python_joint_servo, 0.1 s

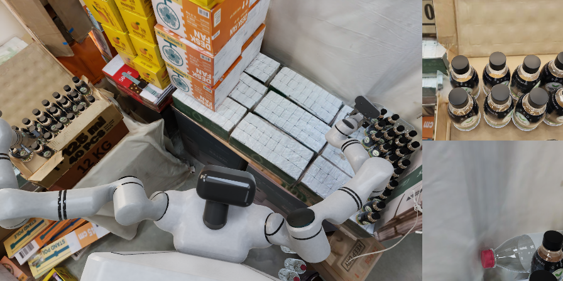R joints 50 64 -148 -62 -146 -51 273, 550 -543 89, 59 -56 -58, -68 -73 0, 41. L joints 45 -30 61 71 74 69 -198, 151 697 201, 26 34 -90, 84 -54 4, 45. Camera -85 -4 1073, 38 7 -92, 19 -98 0
right.servo_j([0.880, 1.117, -2.578, -1.075, -2.541, -0.891, 4.761])
right.gripper.move(0.041)
left.servo_j([0.783, -0.530, 1.057, 1.235, 1.296, 1.211, -3.463])
left.gripper.move(0.045)

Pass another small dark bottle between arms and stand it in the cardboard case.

right.servo_j([0.858, 1.009, -2.566, -1.291, -2.561, -0.948, 4.802])
right.gripper.move(0.000)
left.servo_j([0.912, -0.525, 0.872, 1.295, 1.259, 1.287, -3.407])
